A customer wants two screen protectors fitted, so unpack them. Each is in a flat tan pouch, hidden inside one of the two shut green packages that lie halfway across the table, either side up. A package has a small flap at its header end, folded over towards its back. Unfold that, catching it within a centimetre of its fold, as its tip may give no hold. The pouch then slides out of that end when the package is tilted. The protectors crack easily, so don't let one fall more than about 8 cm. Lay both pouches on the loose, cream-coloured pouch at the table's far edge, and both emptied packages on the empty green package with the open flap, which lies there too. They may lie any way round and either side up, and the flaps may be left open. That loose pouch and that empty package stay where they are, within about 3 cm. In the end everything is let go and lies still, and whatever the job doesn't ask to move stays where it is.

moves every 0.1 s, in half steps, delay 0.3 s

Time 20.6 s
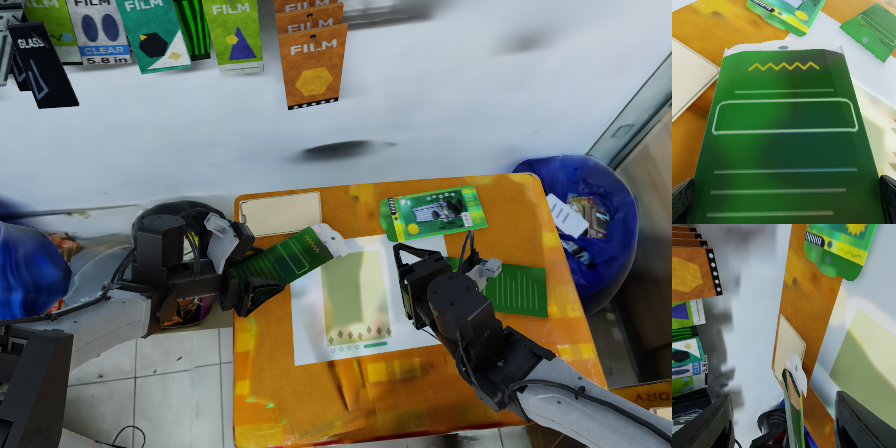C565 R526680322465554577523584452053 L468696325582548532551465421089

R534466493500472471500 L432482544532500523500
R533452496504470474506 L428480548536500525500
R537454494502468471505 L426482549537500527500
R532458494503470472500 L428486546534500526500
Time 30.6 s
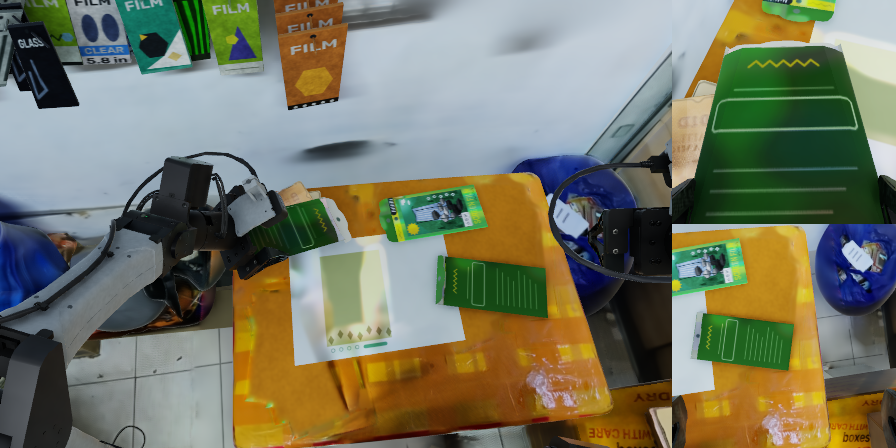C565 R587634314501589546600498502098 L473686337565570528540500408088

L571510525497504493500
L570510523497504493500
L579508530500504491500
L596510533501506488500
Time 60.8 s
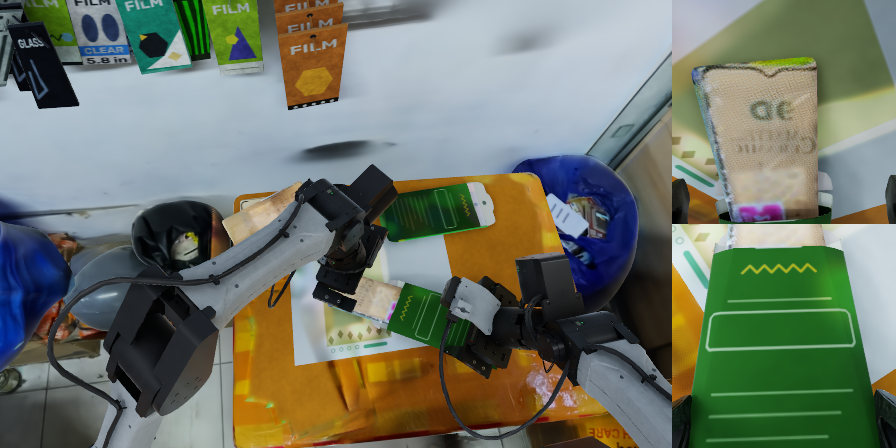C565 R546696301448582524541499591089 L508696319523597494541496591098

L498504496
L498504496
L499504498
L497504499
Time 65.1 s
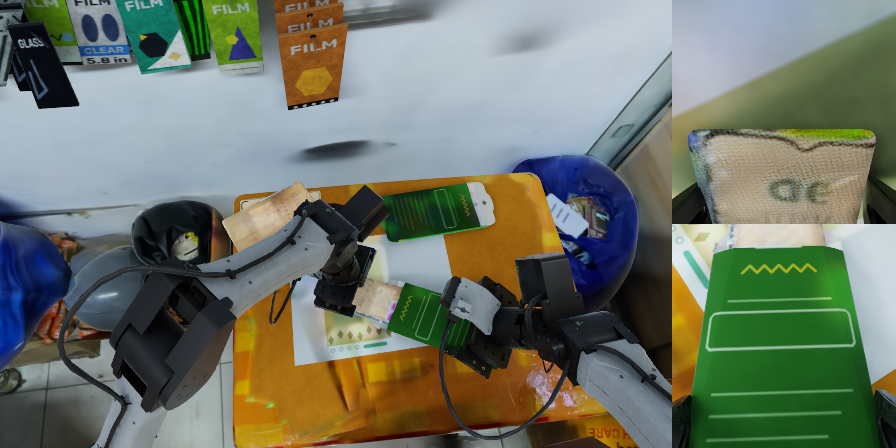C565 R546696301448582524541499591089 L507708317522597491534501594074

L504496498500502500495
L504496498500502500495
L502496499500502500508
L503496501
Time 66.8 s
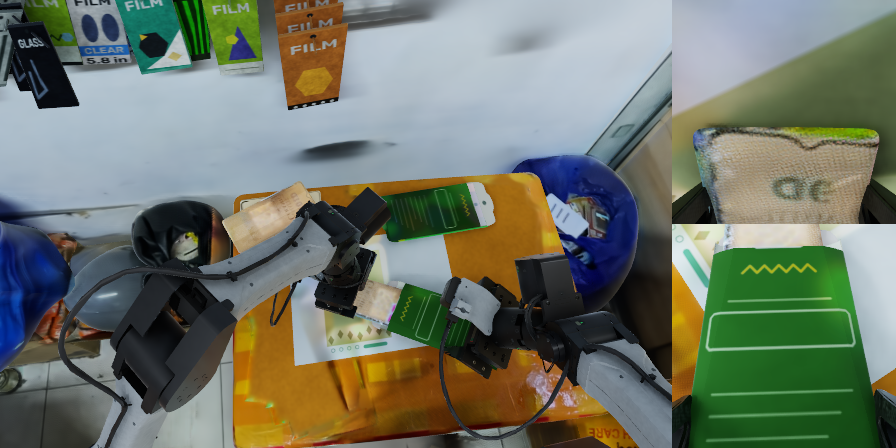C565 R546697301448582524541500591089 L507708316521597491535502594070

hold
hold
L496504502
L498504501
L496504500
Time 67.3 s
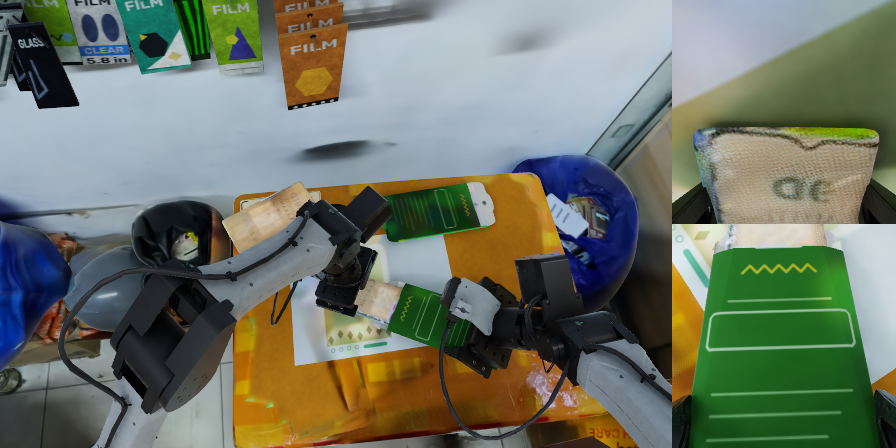C565 R546697301448582524541500591089 L507707317522597491535501594070

L496504500
L497504499
L497504499
L497504499
hold
R504494498 L491502500
R505490498 L482500504
R513478494 L465496509
R517464494 L448492515
R523448496505496502500 L428486522
R522438501510494502500 L420476523
R522434501511492504500 L410470525
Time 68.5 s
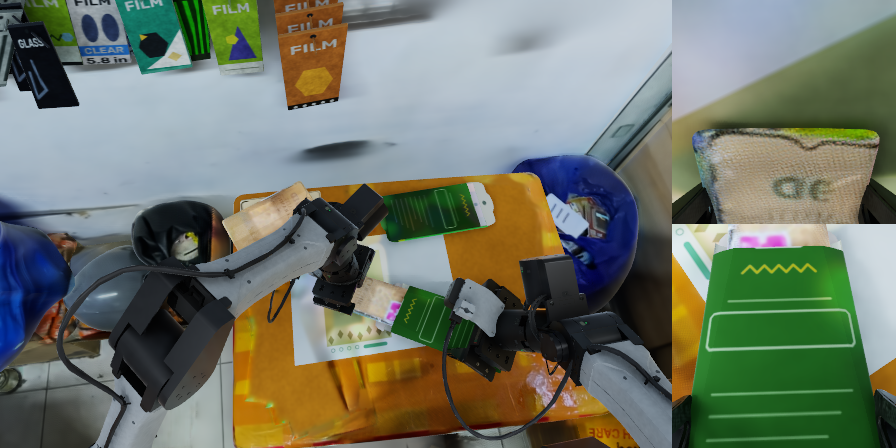C565 R548696299449583523544502590089 L505708318522597490536501593070

R523434498511492504500 L410466525
R512452501511490504500 L441468516506504499500
R500468513513488505500 L452466529508498503500
R491482519510488507500 L450466545508490507500
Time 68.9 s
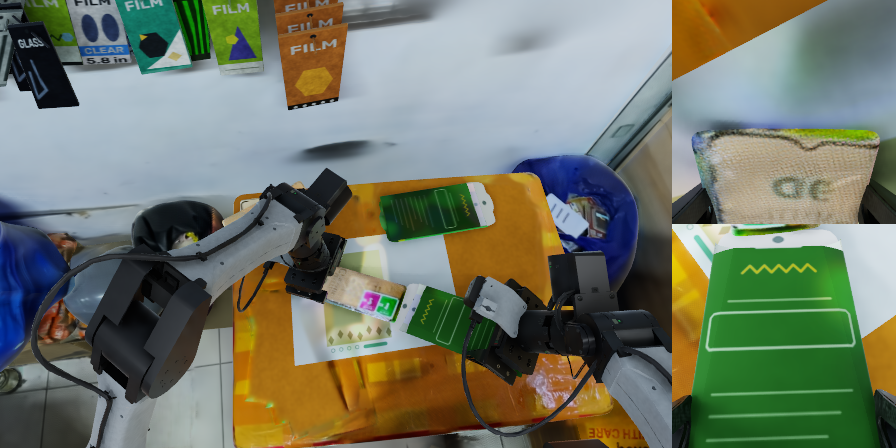C565 R554689297451584522546504589089 L493707322522597488534504594070

R490488518507490506500 L455466551510486508500
R489496543506484508500 L454468569513482509500
R487500568506480513500 L450478564510480513500
R484504582507476515500 L449486563507480515500
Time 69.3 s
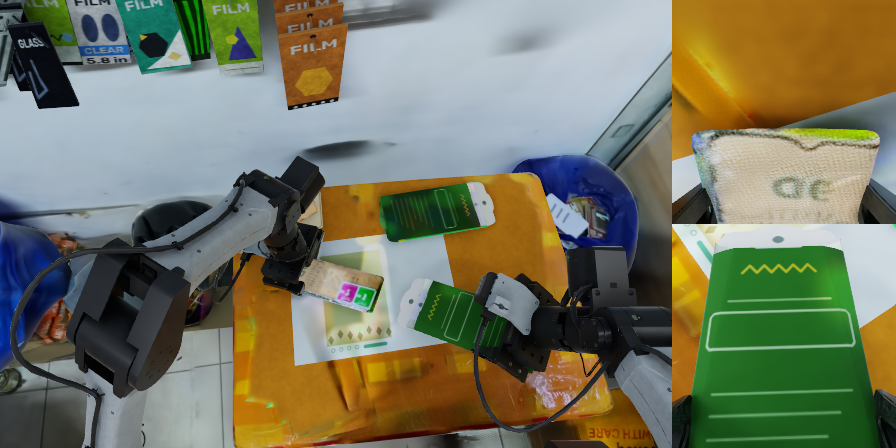C565 R555686299449583523543501590089 L484705326520597488531505595070

R482504581507474516500 L445490562506478517500
R481502583510472517500 L443490563506476517500
R481502583510474517500 L444488565507476516500
R481504583510474517500 L444488565507474516500
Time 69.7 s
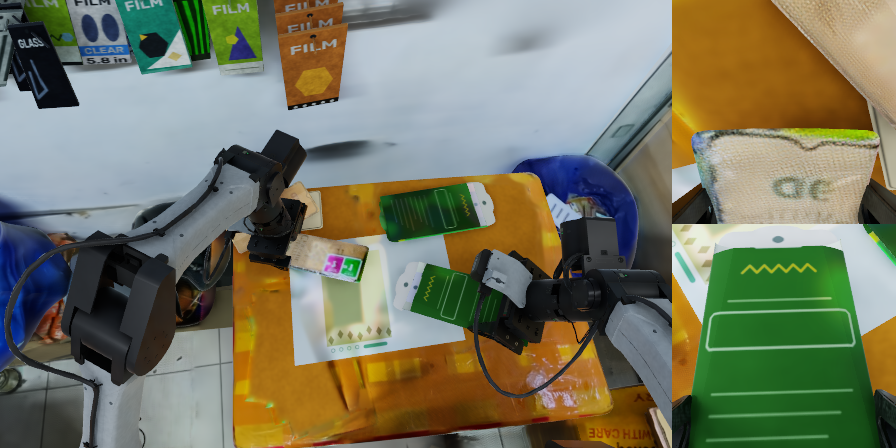C565 R555688309444581520537503593089 L477702336516598493523503597070

R482504585510474517500 L443488563506474517500
R481504583510474517500 L444490561506474517500
R482506581508474518500 L451500555507478515500
R481508579506472519500 L457510546506480513500
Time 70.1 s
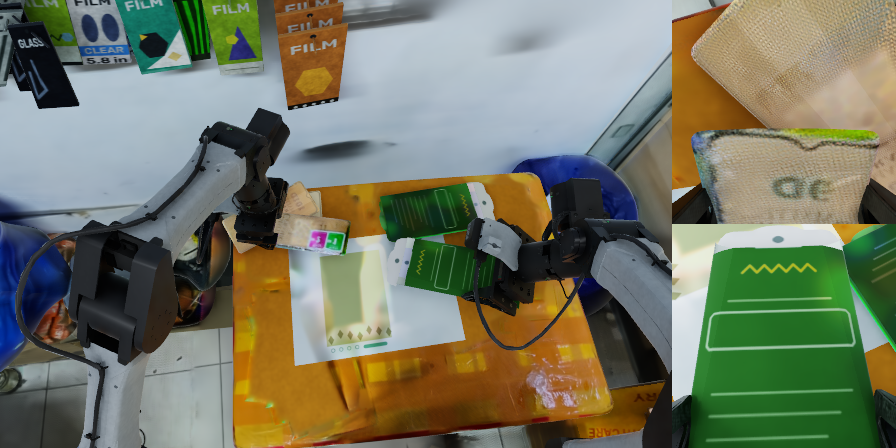C565 R553691323437577515527504596089 L469701346510599496512503599070

R482510581508474518500 L462516537503482512500
R482510581509474520500 L473522523502486510500
R482510581509474520500 L482524515503490507500
R483510578509476520500 L489524509502494505500
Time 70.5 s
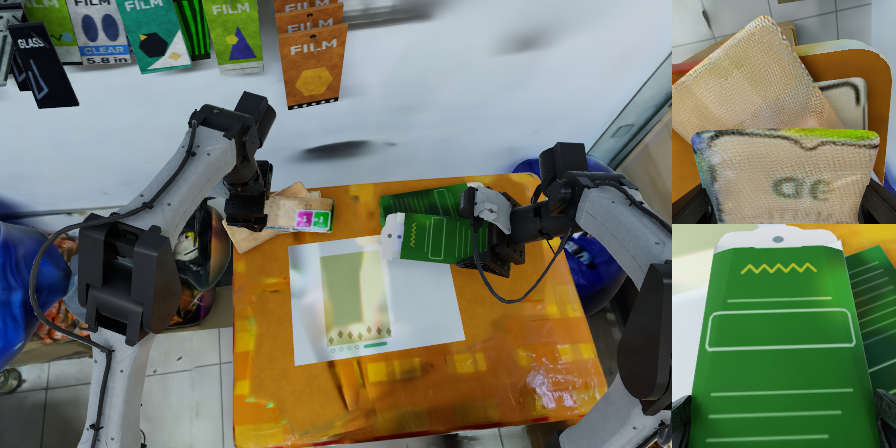C565 R552693338431572508516504599089 L463702354505600498503502600070

R486508550509482516500 L490520502501494506500
R488516536508486514500 L489520496498494505500
R489520529505488511500 L489516494498494505500
R489526529503490512500 L489514494498494505500
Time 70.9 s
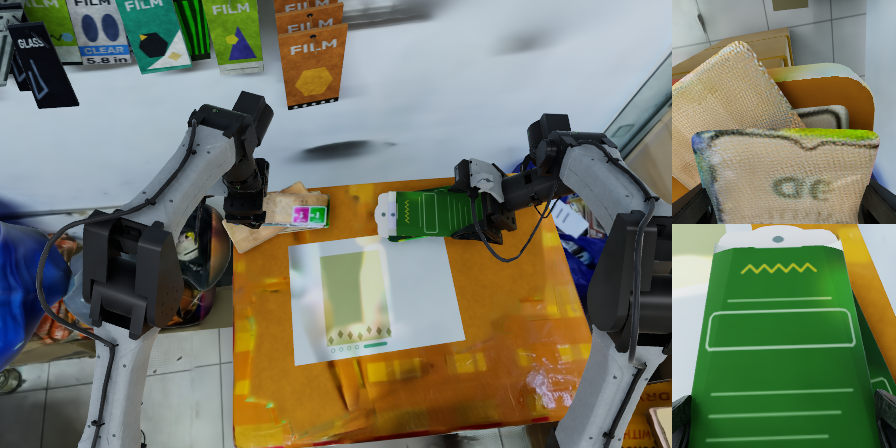C565 R550696351426567501505503600089 L461704356504600499500501600070

R489528520502490510500 L489512496498496505500
R492524510501492508500 L489510496498496505500
R491520504501494508500 L490508498500496504500
R492520501501496506500 L492508497
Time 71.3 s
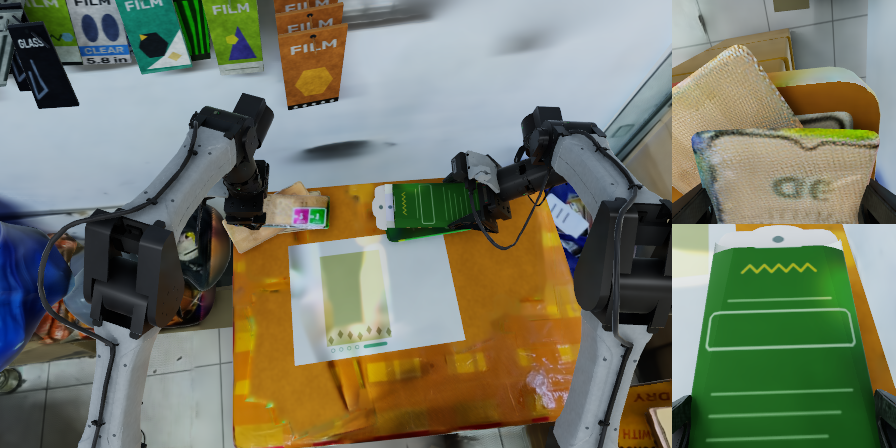C565 R549699357424565500500500600089 L461705356503600499500501600070

R494520501499498507500 L495504498
R493524499498498505500
R493526499498498505500 L499494503
R494524496498498505500 L501494502
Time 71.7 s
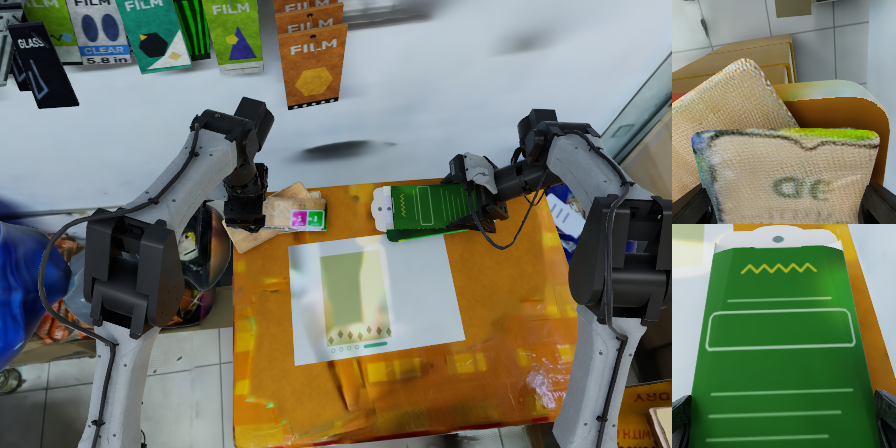C565 R549702357423564498498500600089 L460707355501600498498502600070

R493520494496498506500 L501494502
R492518493496498506500 L501494502
R493516490496498506500 L501494502
R493516490496498506500 L501496502
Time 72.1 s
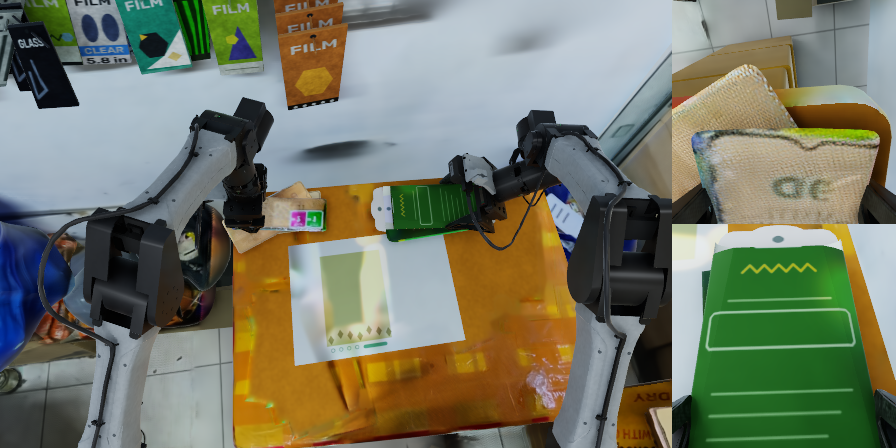C565 R549703358423564499498499600089 L460707355501600498498502600070

R493516490494498507500 L501496502
R493516490495498504500 L503496501
R495510494 L502496499
R498502495 L500496500
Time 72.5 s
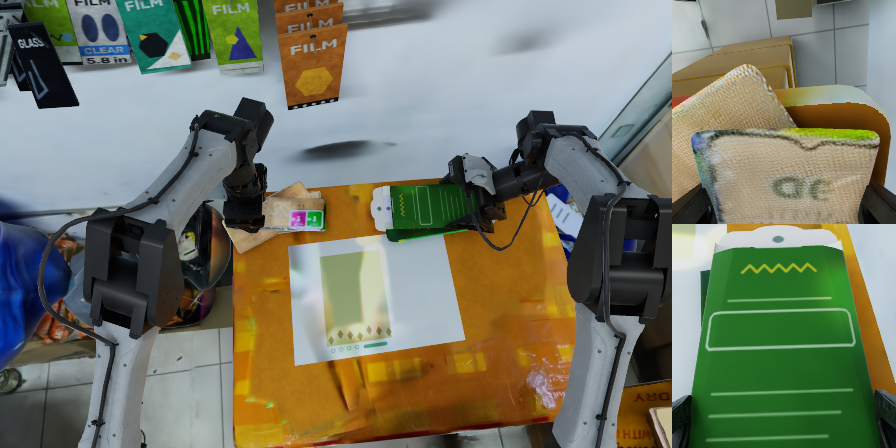C565 R549704358423564499498499600089 L460707355501600498498502600070

L502496499
L503494501
L501494502
L501494502
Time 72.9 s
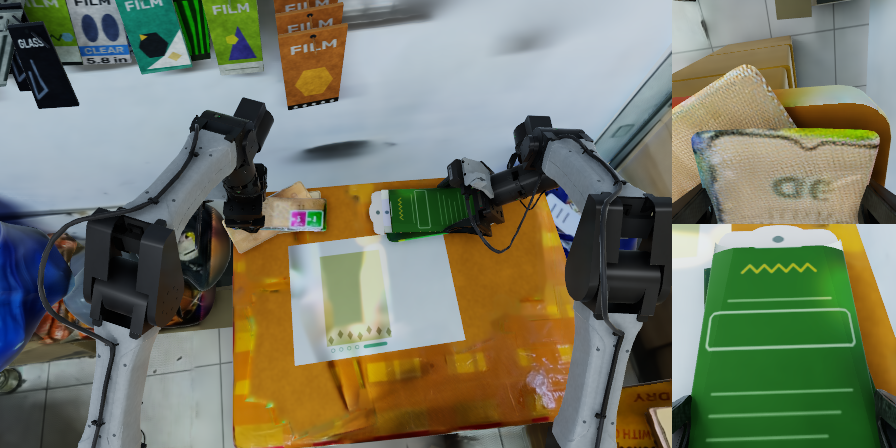C565 R549706357422562497497500600089 L460707355501600498498502600070

L501494502
L501494502
L503496501
L501496502
L501496502
L501496502
L501496502
L501496502
L501496502
L501496502
L501496502
L501496502
L501496502
R501498502500500500514 L501496502500500500529
R501498502500500500510 L501496502500500500529
R499498503500500500506 L502496504502500499514
L502498504
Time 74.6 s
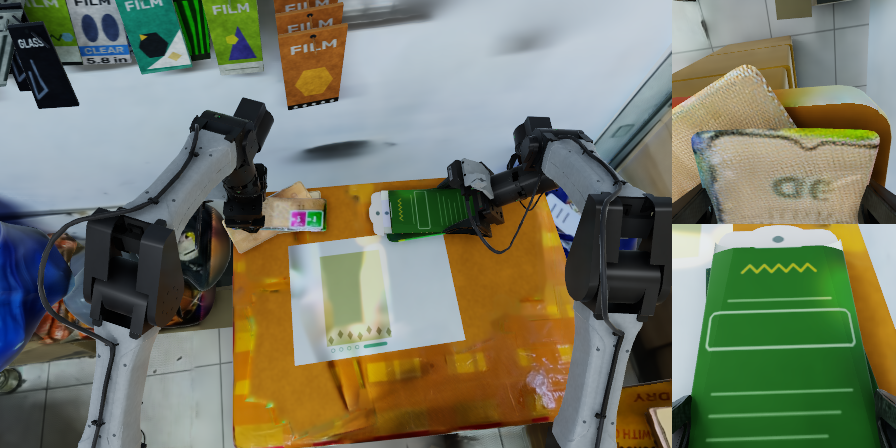C565 R549706357422562497497501600089 L460707355501600498498502600070

hold
hold
R500494509 L503492507
R500488515 L505490511
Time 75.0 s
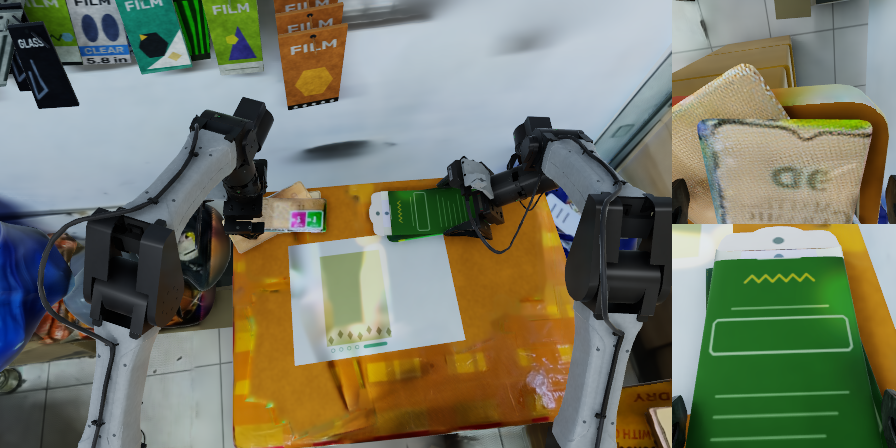C565 R549706357422562497497501600098 L460707356501600499498501600098

R500480520 L506484513
R500480515 L503490507
R499470503 L500486496492500501500
R500456491 L494484483490500502500
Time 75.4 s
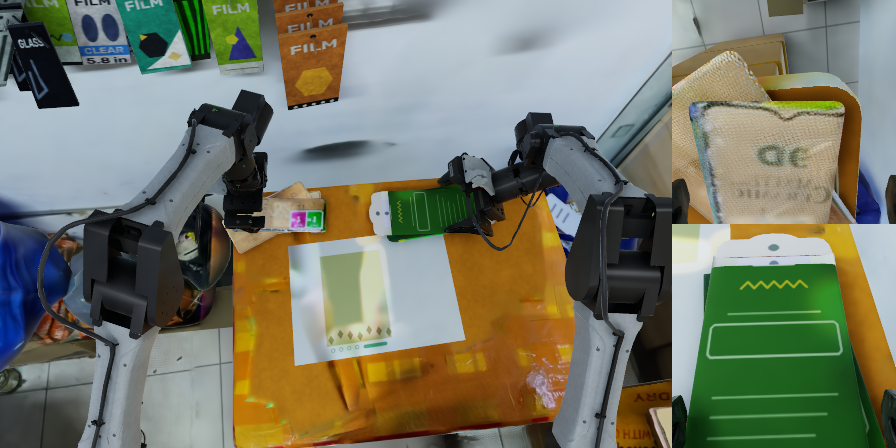C565 R549703358422562498497499600098 L460703358502600502498498600098

R500446467 L487486457490500502500
R503432448 L481480438492500501500
R502432442507500501500 L480476432494500501500
R503444454511500500500 L484478446
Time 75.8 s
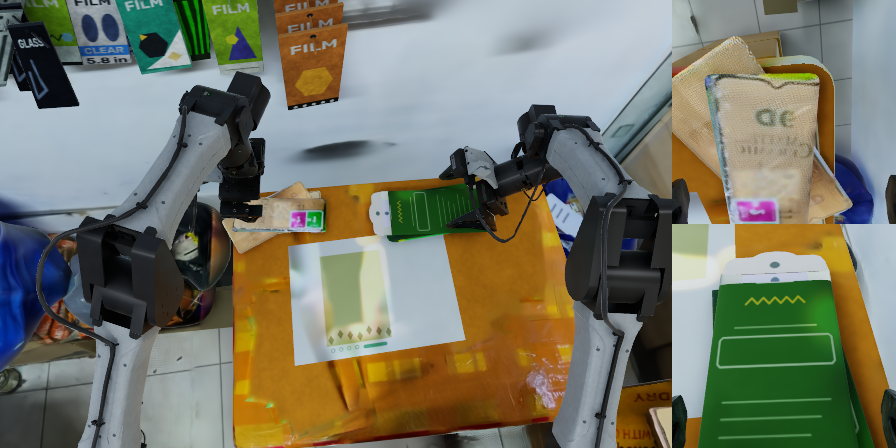C565 R549699358422562496497503600098 L460694358502600502498498600098

R504466465507500501500 L486498456
R504482470 L488516459492500501500
R504484476 L491520465490500502500
R506478480 L490516469492500501500
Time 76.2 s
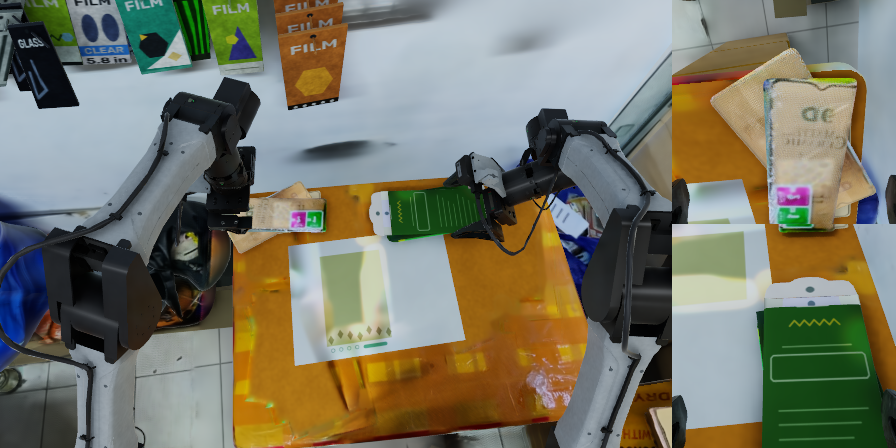C565 R548691349422562496497502600098 L458688349502600503498497600098

R507474481506500499500 L491512471494500501500
R508474483509500500500 L491510471
R508478483506502499500 L491510471494500501500
R507482486506502499500 L494514476494500501500
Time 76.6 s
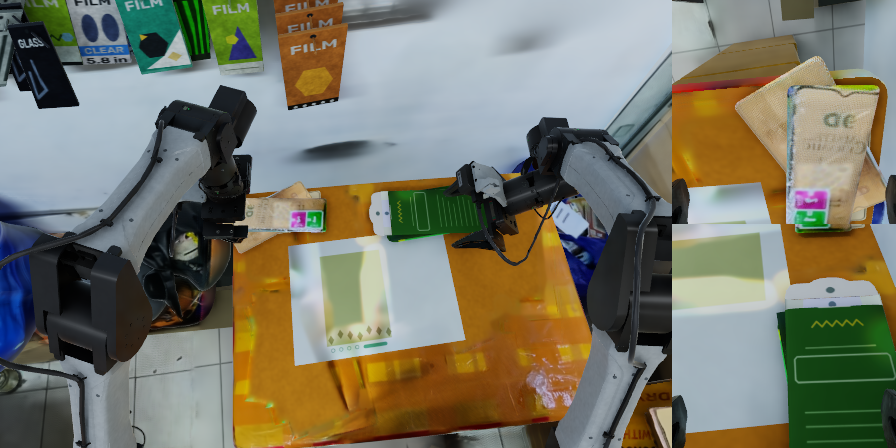C565 R548691345422562495496504600098 L457688345501600501498499600098

R507484492 L494516483494500501500
R506486495 L495520485494500501500
R507486497 L496520486492500501500
R507486497 L496518486492500501500
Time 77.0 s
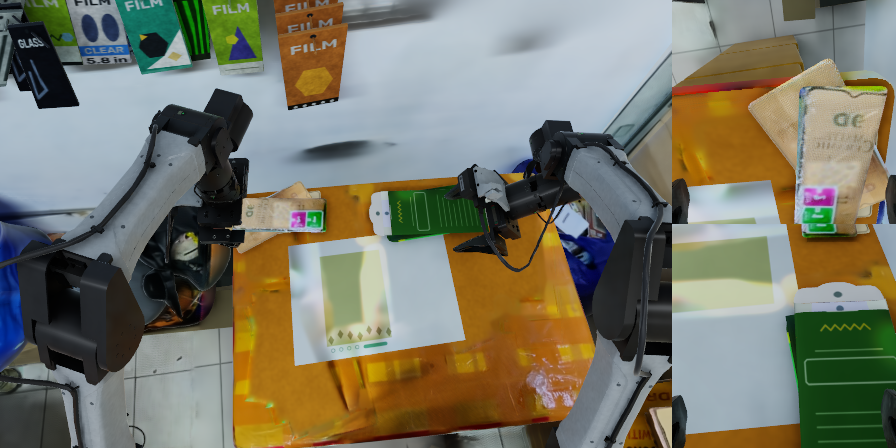C565 R548690343422562495496502600098 L456687343502600502498499600098

R507486497 L496518486494500501500
R506488499 L497518488
R504494500 L498512490
L501504497
